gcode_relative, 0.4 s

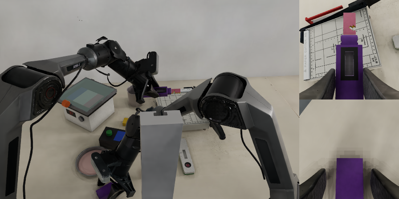R 147 113 -19, -26 47 -84, 87 49 0, 53. L 407 -54 140, 19 -63 -76, -94 12 -33, 31. Camera -227 20 603, 78 -7 -62, -9 -100 0

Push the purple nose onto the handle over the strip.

T1 G91 G1 X-1.0 Y0.2 Z0.3 A0.0 B-0.1 C-0.4 S12.2
T2 G91 G1 X0.0 Y0.0 Z0.0 A0.0 B0.0 C0.0 S0.0
